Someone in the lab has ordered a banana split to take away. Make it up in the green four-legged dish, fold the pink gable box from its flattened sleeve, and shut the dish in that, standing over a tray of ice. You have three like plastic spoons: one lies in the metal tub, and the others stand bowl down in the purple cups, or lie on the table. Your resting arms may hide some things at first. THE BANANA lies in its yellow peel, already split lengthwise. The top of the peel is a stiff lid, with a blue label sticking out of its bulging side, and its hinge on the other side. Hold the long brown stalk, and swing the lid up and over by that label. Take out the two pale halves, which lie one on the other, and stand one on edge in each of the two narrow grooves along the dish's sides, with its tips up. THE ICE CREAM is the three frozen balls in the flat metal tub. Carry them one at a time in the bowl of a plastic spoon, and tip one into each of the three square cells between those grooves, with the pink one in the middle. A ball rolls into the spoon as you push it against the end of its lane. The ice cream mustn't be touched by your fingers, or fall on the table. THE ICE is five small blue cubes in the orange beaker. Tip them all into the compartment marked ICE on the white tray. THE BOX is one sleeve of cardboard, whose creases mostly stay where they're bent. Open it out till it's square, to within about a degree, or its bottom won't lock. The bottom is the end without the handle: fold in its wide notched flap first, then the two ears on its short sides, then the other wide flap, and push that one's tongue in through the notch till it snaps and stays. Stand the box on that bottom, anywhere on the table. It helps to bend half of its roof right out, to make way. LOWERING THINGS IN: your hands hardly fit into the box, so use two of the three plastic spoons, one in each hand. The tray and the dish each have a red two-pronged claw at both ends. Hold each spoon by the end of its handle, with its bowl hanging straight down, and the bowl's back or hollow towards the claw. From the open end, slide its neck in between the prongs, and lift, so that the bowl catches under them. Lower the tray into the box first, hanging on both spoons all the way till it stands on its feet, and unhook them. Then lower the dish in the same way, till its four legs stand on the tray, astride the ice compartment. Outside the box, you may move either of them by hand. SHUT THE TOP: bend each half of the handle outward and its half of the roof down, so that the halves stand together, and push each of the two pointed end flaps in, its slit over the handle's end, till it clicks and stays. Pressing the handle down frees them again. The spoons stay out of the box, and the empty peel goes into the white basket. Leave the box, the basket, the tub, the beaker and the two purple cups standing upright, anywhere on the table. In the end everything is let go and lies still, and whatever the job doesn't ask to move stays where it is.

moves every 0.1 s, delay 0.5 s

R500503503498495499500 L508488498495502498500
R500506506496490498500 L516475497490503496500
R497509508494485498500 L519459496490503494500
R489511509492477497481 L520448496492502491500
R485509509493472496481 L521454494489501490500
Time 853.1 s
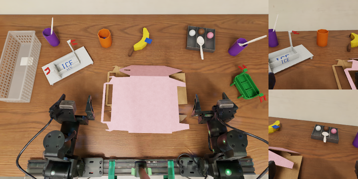C571 R567648299497512599599489505092 L447649298504513599600500495092

R484506510493469495474 L524464492485502489500
R483497511496467495482 L525469491485501487500
R484492512499467494474 L525475489485501486500
R487491513501467493482 L525479488485501486500
R490491513502468493475 L525483486484501486500
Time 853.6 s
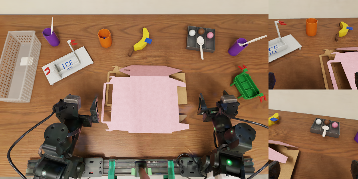C571 R572656302488524596599491514074 L457644295514536592599493487092

R493491514503469492482 L527485484484502485500
R495491515504470492477 L528489482483503484500
R498490517506470491485 L529492480482504484500
R501492519508471491486 L529496477481505484500
R503494520509471491494 L529499475481506484500
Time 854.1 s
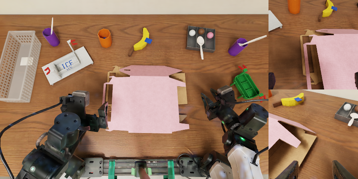C571 R569662305460539583590497545036 L466641289523557579597481485092

R504496521509472491500 L528503473481506484500
R505498522510472491500 L528506472480506484500
R505500522510474492500 L525514471480506485500
R504503520509475492500 L521522471480506487500
R503504517508479493500 L517525474482506490500
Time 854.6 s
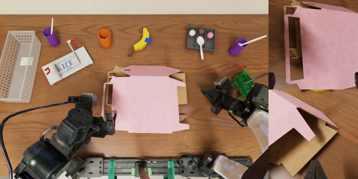C571 R567666308433551554567509574000 L475645279535574558593464490092

R503502513509486494500 L515521479486505491500
R502500510509492495500 L513516484491505491500
R501497507506496497500 L510515486493504493500
R501496507505497499500 L509511489494504494500
R501496507504498499500 L508507492496503495500
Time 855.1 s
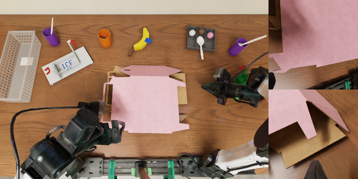C571 R569668313422554532544510589000 L481652270548579538587450496092

R501496508504498500500 L508505493496503495500
R500497506503499500500 L506505494497502496500
R499498503 L506505494497502496500
R499499501 L506505495498502496500
R499499501 L506504495498502495500
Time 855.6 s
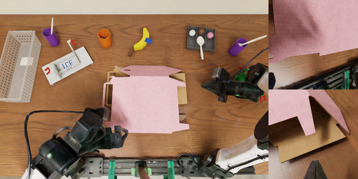C571 R569669314422556528537504593000 L484660265554580526583445499092

L506501496498502496500
L505498497499502497500
L505496498500502497500
L505497499500501497500
L505497499500501497500
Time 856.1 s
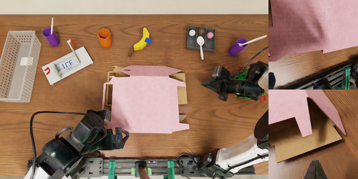C571 R570668316422556529536502593000 L485664263555580523582443501092

L504497499500501497500
L503498498
L502498499
L501499500
L501499500
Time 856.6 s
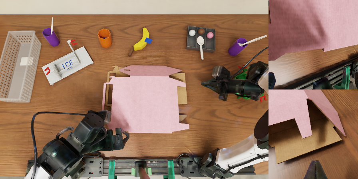C571 R569668316422555529536502593000 L486664263557579521581442501092

hold
hold
L500510501
L500521502
L499527507502498501500
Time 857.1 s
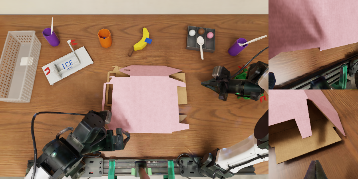C571 R569668316422555529536502593000 L486664262558578521580440500092

L499526513505496500500
L498518518507493499500
L496514520507491500500
L495509519506491501500
L494506518506491501500
L495498515507489503500
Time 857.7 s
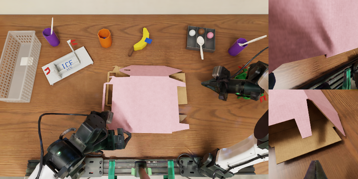C571 R569668316422555529536501593000 L488670265562575524578437498092

L496489513509488505500
L498479513512486505500
L498472516514484504500
L501468519517481504481
L504467521519480504481
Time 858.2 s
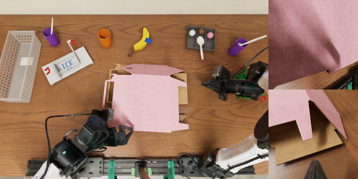C571 R569668316422555529536501593000 L489673269563571533576435497092

L502471521518479503477
L501473523518479502485
L500473522516481501479
L500474519514484500485
L499476517511487499493
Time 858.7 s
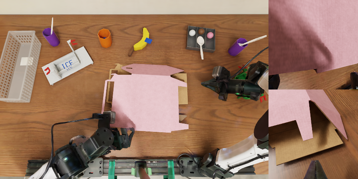C571 R569668316422555529536502593000 L492669269556569546580440494078

L499479514508491498500
L500481511506493498500
L502482509505495498500
L502483508504496497500
L502484508504496498500
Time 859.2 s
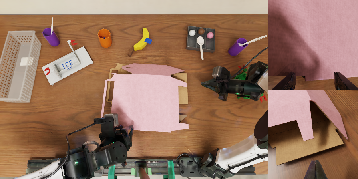C571 R569668316422555529536502593000 L493665272544563564583445497045

L502487506503497498500
L500492504
L500497502
hold
hold
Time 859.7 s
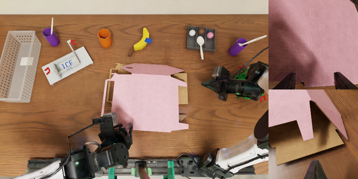C571 R569668316422555529536502593000 L493663274542560568583444499045

hold
hold
L493500501494505499500
L487499501488511498500
L484499498483517497505
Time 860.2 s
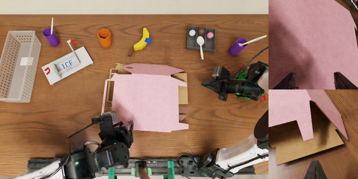C571 R569668316422555529536502593000 L493660275541558570582443499045

L490498492481524495505
L496499487480529495513
L499498484480532493511
L502495484481534491515
L502493485482534489510
L501491487485533486514
L499488492488531485510
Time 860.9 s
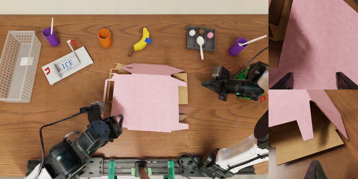C571 R569668316422555529536502593000 L481660280543570557582443510055

L496493496494526485515
L492498500500522487510
L493503499504516489508
L495504500506511491500
L506506499506507493500
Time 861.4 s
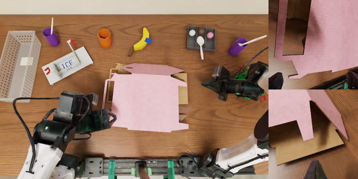C571 R569668316422555529536502593000 L474662277554582520581443511076

L516509497504505494500
L522514494500503494500
L525518487495501494500
L523517486494499494500
L521515485493498494500
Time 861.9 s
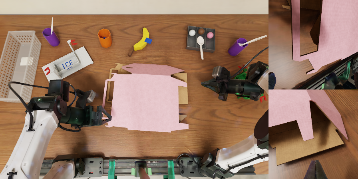C571 R569668316422555529536502593000 L469665278563578503578437500091

L517512485492498495500
L514510485493499495500
L513501485494499496500
L513493485495499497500
L514485486496498498500
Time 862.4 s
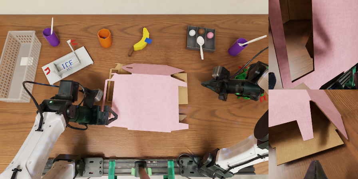C571 R569668316422555529536502593000 L475669281563577506577437493091

L513480489497498499500
L513476493499498499500
L513474497500498499500
L516475496505494500491
L520477495510490500491
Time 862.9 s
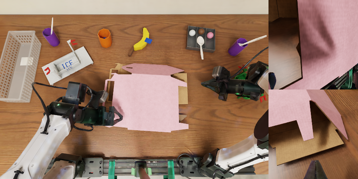C571 R569668316422555529536502593000 L480670279564577505577436495091

L522478495513486501488
L519486494511482502492
L507505494509479503488
L497519497511476503492
L489524499506480504500
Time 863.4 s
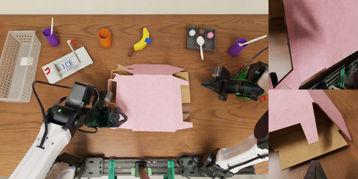C571 R569668316422555529536502593000 L487659279562577514578438491083

L487523502506481504492
L489522503509483503492
L491523500509486503500
L489522501510485503492
L489522502511485504492
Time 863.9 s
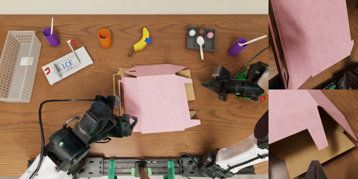C571 R569668316422555529536502593000 L495653276560570538578439489068

L489521502510486504488
L488519504508487503491
L488516504505490503500
L488516502502493504500
L490516500500496504500
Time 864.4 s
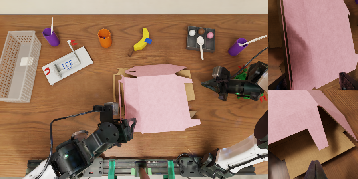C571 R569668316422555529536502593000 L495656276553563557579440492055

L492516499499498504500
L494517497499500504500
L494517497498500504500
L496514497499501503500
L498507498
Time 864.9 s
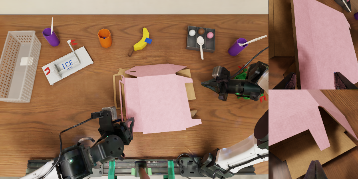C571 R569668316422555529536502593000 L494656278546556569580440495045

L499504499
hold
hold
hold
L506503496500498496500
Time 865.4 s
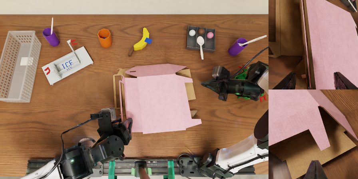C571 R569668316422555529536502593000 L492660277544558569582442497045

L512507494500495492500
L507508495499494493500
L503510498499490494504
L504507499500490492500
L505507499500490492500
L499507501499491495500
L499505501499492495500
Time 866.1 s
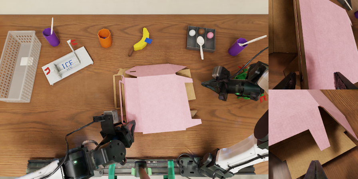C571 R569668316422555529536502593000 L496662275547555569578438496045

L501504501500492494500
L503505499500493495500
L502507499500492495500
L501505500500493495500
L499504502500494496500
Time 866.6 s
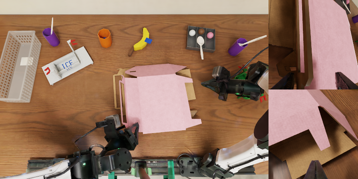C571 R569668316422555529536502593000 L498664274547551572573432501048

L497502502500495498500
L497501502500496499500
L498501502
L498501502
L498501501
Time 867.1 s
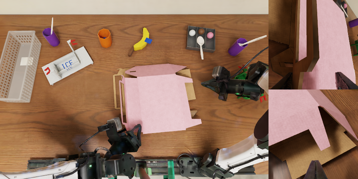C571 R569668316422555529536502593000 L501665272547548574568427505048

hold
L499500501500499500460
L499500500500500501460
L500500500500500501473
L500500500500500501492
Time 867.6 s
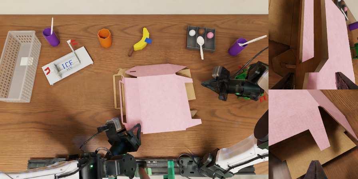C571 R569668316422555529536502593000 L500666273545547576567426507048

hold
hold
hold
hold
hold
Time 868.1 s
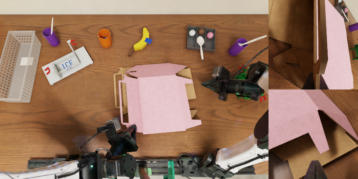C571 R569668316422555529536502593000 L500666273545547576566426507003

hold
hold
L502498500
L502498500
L502498500
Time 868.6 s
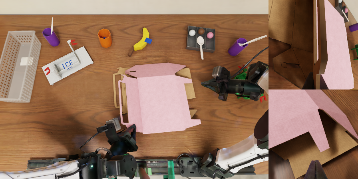C571 R569668316422555529536502593000 L500666273544547576567426507002

L502498500
L501498500
L501498500
L502498500
hold
L502499499
R497510507500498501500 L502499499
R493520513501497503500
R490529517500496504500
R490532518499496506500
R489530519500496506500
R490527519501496506500
R492518514501497505500
R493515510502498505500
R494513508503499504500
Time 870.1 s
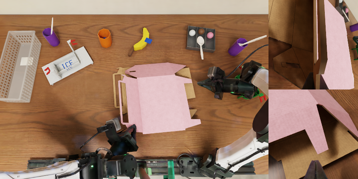C571 R567675318420554526532501595000 L500666273544548576567426507002

R493514507502498504500
R494511503500499504500
R495511503500499504500
R496510503501499503500
R495512502500499503500
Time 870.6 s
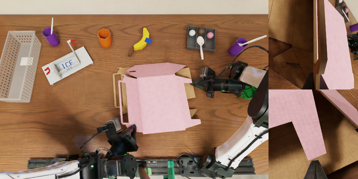C571 R563685323417551523527502596000 L500666273544548576567426507002

R495512501500498503500
R495512500500498503500
R495512500501498503500
R496511501
R497511500
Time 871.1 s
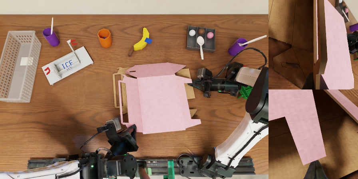C571 R561688324415549522526502597000 L500666273544547576567426507002

R498511499
R499511499
R499511499
R500511499
R501510498498499497500
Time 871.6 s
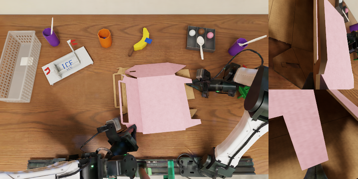C571 R560689324414545522525502597000 L500666273544547576567426507002

R501509498498499496500
R501509497498499496500
R501509497498499496500
R501509497497499496500
R502509497497499496500
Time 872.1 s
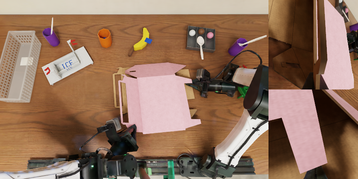C571 R559689324412542523525501597000 L500666273544547576567426507002

R502509497497499496500
R502509497498499496500
R502509497498499496500
R502509497497499496500
R501509497497499496500 L499492507
R502509497498499496500 L498485513
R502509497497499496500 L498481519
R502509496497499496500 L498477523
R502509495497500497500 L498478525
R501509494497500497500 L497480526
R501509494496500497500 L496484527
R501509493496500497500 L496486528
R501509493496500497500 L497492519
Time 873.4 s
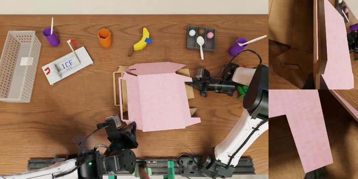C571 R559689325412542523525500597000 L500662277544548576568427507002

R501509493496500497500 L497492518
R502509493496500497500 L496494519
R502509493496500497500 L496494521
R502509493496500497500 L497496515
R502509493496500497500 L497498513
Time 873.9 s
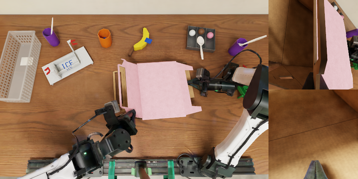C571 R559689326412542523525499597000 L499655287545548576568427506002

R502509493496500497500 L496499513
R502509493496500497500 L496499513
R502509493496500497500 L496499513
R502509493496500497500 L496500510
R502509493496500497500 L496501510
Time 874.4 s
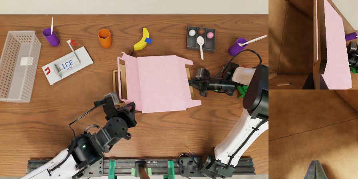C571 R559689326412542523525499597000 L499653292545547576567426506002

R502509493496500497500 L496501511
R502509493496500497500 L496501510
R502509493496500497500 L496501507
R501509493496500497500 L496502505
R502509493495500497500 L496502504
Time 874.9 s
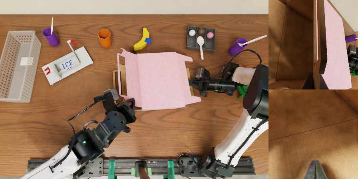C571 R559689326412542523525499597000 L499653295545547576567426506002

R502509493495500497500 L496502504
R502509493496500497500 L496502504
R502509493496500497500 L497501504
R502509493496500497500 L497501503
R502509493496500497500 L497501502
R502509493495500497500 L498501501
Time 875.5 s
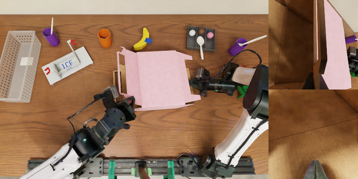C571 R559689326412542523525499597000 L498652297545547576567426506002

R502509493496500497500 L498502500
R502509493496500497500 L498502500
R502509493496500497500
R502509493495500497500
R502509493496500497500
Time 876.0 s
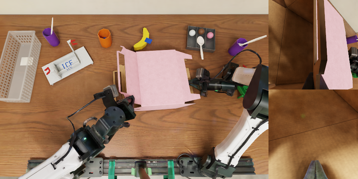C571 R559689326412542523525499597000 L498653298545548576568427506002

R502509493496500497500
R502509493496500497500
R502509493496500497500
R502509493495500497500
R502509493495500497500
R502509493496500497500 L499501503
R502509494496500497500 L499501506
R502509493496500497500 L498500509
R501509493495500497500 L499499508
R501509493495500497500 L500497506
R502509493495500497500 L501497503
R502509493496500497500 L501497502
R502509493496500497500 L501497502
R501509493496500497500 L501497502
R501509493495500497500 L501497502
R502509493495500497500 L501497501
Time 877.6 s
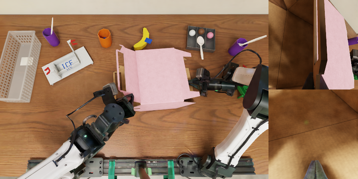C571 R559689326412542523525499597000 L497653300544548576568427507002

R502509493496500497500
R502509493496500497500
R501509493495500497500
R501509493495500497500
R502509493495500497500
R502509493496500497500
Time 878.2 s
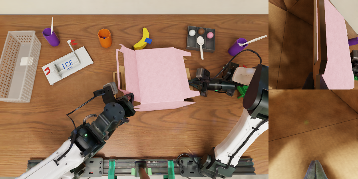C571 R559689326412542523525499597000 L498653300544548576568427507002

R506503493496499496500
R511496493495499496500
R515490495496499495500
R517485498500499495500 L499502499
R515478500502500496500 L490498499500503501498
R513471501504501497500 L480494499500505502498
R507467500506501497500 L471495498501507502498
R503463500508502497500 L469498498502508503498
R497460497508503499500 L470501496503510504498
